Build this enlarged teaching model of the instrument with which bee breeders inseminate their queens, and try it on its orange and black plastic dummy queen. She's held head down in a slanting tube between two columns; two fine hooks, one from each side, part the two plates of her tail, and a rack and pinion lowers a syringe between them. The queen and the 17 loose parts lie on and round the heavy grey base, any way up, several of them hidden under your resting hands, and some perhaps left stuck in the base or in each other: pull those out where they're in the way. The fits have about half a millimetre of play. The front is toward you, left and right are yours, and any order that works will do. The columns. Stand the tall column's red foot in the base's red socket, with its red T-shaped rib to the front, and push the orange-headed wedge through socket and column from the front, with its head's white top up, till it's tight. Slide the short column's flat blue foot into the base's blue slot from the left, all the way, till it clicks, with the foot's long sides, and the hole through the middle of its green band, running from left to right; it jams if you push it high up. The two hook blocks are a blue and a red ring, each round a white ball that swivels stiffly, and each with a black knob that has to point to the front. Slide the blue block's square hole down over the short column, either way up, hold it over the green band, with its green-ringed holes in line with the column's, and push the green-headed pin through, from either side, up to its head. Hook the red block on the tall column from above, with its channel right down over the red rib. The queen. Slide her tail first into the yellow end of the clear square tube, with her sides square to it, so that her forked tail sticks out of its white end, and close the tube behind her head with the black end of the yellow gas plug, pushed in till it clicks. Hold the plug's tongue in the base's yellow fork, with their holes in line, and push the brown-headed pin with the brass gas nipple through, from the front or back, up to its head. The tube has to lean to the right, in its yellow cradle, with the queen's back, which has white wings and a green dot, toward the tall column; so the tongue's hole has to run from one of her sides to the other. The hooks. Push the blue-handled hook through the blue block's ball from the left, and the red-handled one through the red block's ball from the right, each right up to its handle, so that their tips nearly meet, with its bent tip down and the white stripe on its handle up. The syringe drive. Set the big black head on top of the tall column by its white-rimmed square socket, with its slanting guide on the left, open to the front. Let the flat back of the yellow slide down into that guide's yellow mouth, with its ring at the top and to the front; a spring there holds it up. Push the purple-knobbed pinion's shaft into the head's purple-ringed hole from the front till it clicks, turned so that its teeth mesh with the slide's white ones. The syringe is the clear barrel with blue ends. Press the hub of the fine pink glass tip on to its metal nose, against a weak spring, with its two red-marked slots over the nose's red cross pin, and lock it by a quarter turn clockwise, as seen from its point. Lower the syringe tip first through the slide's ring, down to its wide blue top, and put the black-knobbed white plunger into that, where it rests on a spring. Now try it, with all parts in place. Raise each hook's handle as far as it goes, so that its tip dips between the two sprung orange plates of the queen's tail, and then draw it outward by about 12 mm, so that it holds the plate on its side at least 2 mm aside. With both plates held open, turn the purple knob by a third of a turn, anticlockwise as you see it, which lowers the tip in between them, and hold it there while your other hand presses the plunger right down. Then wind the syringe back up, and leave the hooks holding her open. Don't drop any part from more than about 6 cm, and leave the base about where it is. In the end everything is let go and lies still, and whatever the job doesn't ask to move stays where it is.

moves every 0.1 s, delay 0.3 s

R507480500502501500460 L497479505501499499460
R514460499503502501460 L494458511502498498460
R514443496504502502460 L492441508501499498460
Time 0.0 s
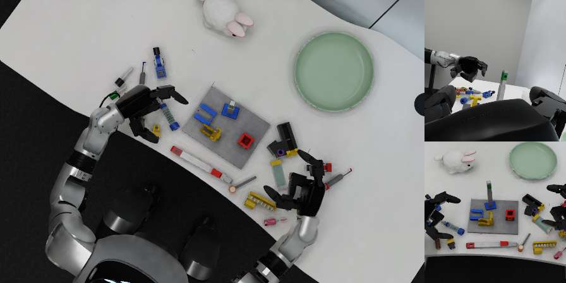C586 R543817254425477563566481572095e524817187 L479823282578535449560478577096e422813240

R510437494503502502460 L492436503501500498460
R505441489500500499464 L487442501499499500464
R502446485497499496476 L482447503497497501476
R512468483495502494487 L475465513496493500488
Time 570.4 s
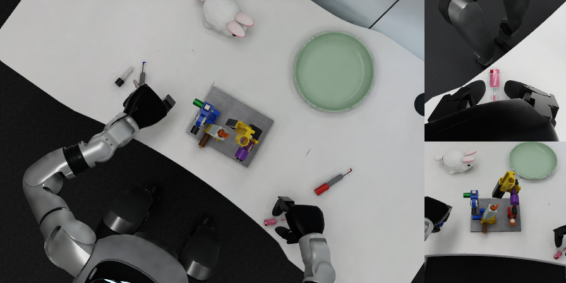C586 R543844223451586490482500598024e546788175 L467833289494599512586499551021e413801248

R500501500
R500502500500501500500
R497505499
R495509499
R494510500
R495509500
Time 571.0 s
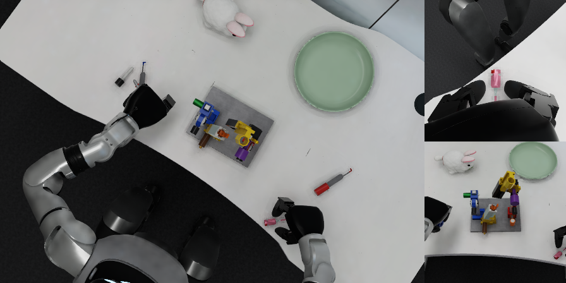C586 R543845223451586491482500598024e545788175 L467833289494599512586499551021e413801248

R496507500
R496507500
R495508500
R495508500
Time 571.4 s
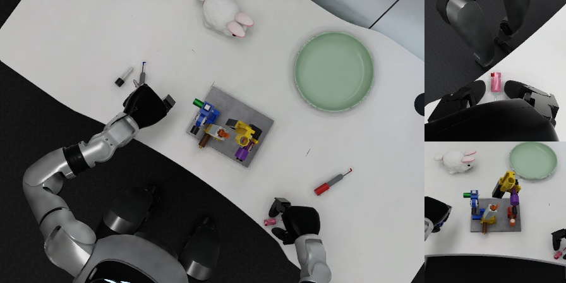C586 R541847223450586491483500598024e545790175 L467833289494599512586499551021e413801248

R497505500
R499503500
hold
hold
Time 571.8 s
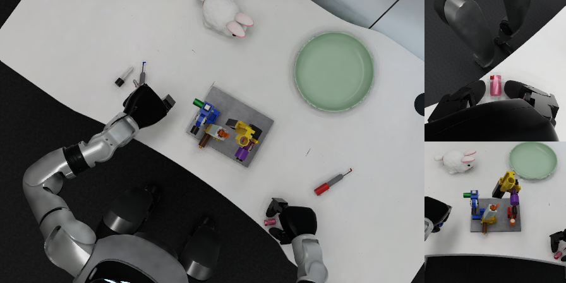C586 R540850223450586491482500598024e545791175 L467833289494599512586500551021e413801248

R499501501500500500477
R499501501500500500477
R500501500500500500487
R500500500500500500489
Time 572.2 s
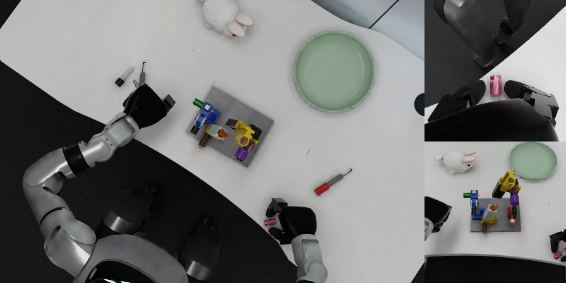C586 R540850223450586491482500598016e545791175 L467833289494599512586500551021e413801248

R500500500500500500489
R499500500500500500489
hold
hold
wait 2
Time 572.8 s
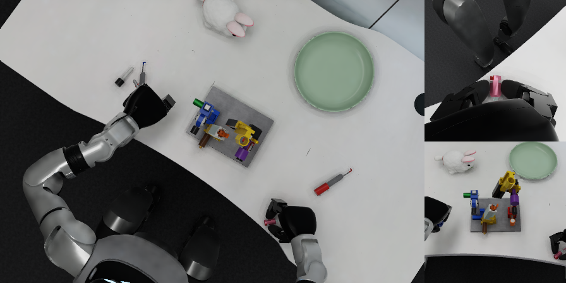C586 R539850223450586491483500598014e545791175 L467833289494599512586500551021e413801248

L501473504501499499490
L502446508501498498490
L511432496497504494490
L519435481491511491490
L531457466485520486490
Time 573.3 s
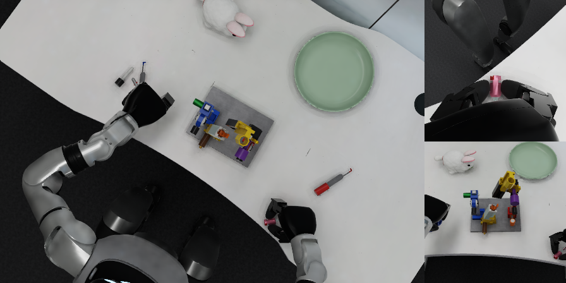C586 R539850223451586491483500598014e545791175 L467825292493599514585499552021e414798250

L540474460481525482490
L541483456480528479490
L539480457481528477490
R500491500 L533475458483527474490
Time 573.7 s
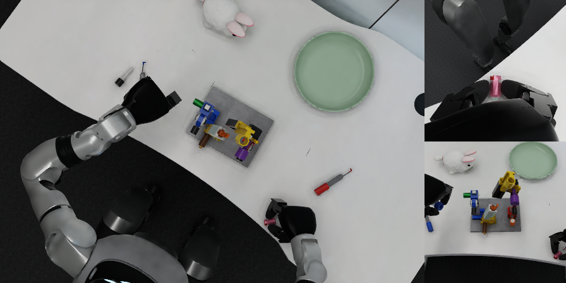C586 R539850223451586491483500599014e545791175 L477807283509600501593491537021e416794254

R500482500 L530469459484527473490
R499462498504498502490 L524463460485526471490
R498444499510498503490 L519460461485526471490
R483442524523494506490 L512456464485525469490
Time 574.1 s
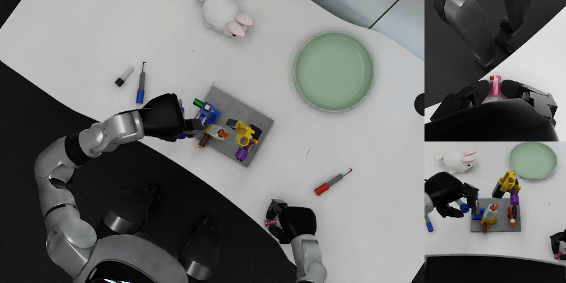C586 R540848221452587489482502598014e545788173 L489800269533591475594469510021e422797255

R464448550533490509490 L507453466486524468490
R457449563539489511490 L499452470486523467490
R461444559540491510490 L494451473486522467490
R463438551541492510490 L487451478486521466490
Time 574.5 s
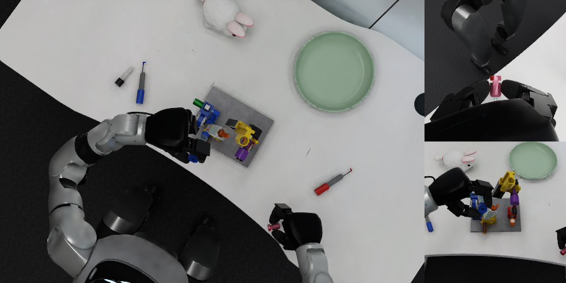C586 R536832227448585504477482596014e546782170 L495786257551570449578438492021e428801254

R464433545541493510490 L482452482486521466490
R469429534540495511490 L476457488486520465490
R473428526539496512490 L472460492486519465490
R478425517540497513490 L472488498487517469490
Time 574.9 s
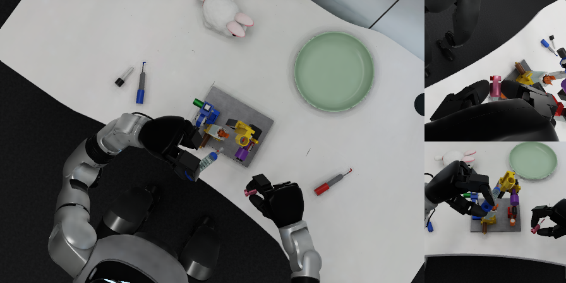C586 R523814245436569535475438575014e546786176 L492769249558538428545411489021e434804253

R480420511541498514490 L474514502488516473490
R486423502540499515490e496513512 L485547501493509483490
R490428497539500515490e495514514 L494565497496502492490
R492466506528501511490 L500549495
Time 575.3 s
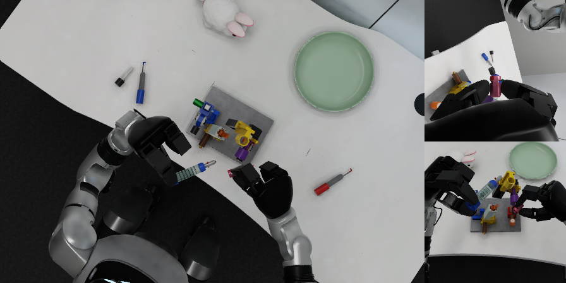C586 R514791253426536557485409539014e545790181 L483763248551506414507400498021e440808249

R490502516518500506490 L500522495
R493513514508500501490 L500504496500503499490
R497507506504500499490 L501501496499503499490
R499497500 L501501496499503499490
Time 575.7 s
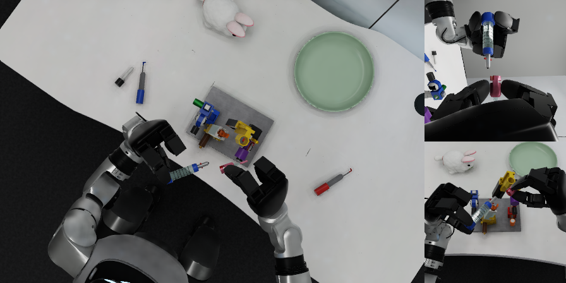C586 R510778256424503565501400505013e543795186 L481779248552501415501400500021e441813243

R498494499 L501500496499503499490
R497494499 L501500497
R497494499
R498494499
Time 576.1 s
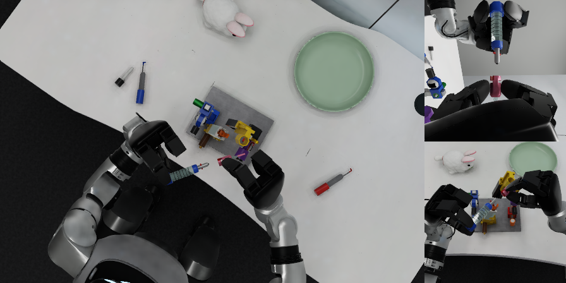C586 R510781258425503566500400504013e541798190 L481779248551500414500400500021e442813243

R499496499
R499497499
R500498500
hold
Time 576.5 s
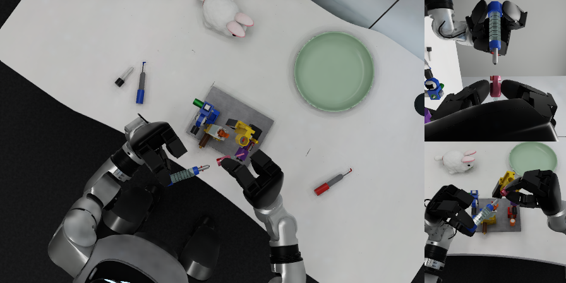C586 R509780257424502565500400503013e541798190 L481779247549500413500400500021e442813243

hold
hold
hold
hold
